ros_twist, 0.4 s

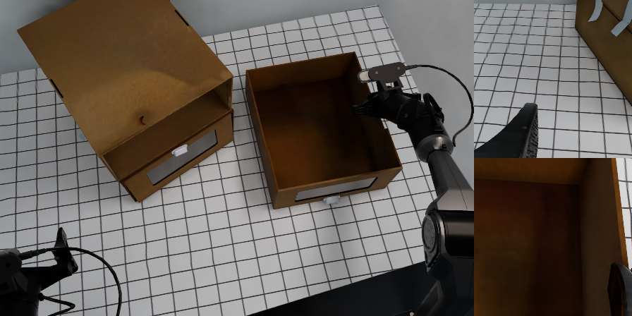R 504 -404 116, 64 -5 -77, -2 -100 5, 4. L 288 316 272, 86 6 -51, 6 -100 -2, 100. Camera 85 11 968, 37 -8 -92, -22 -98 0

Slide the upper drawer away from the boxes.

right_twist: {linear: {x: 0.108, y: -0.012, z: 0.001}, angular: {x: 0.01, y: 0.00, z: 0.04}}
right_gripper: {position: 0.000}
left_twist: {linear: {x: 0.000, y: 0.000, z: 0.000}, angular: {x: 0.00, y: 0.00, z: 0.00}}
left_gripper: {position: 0.100}
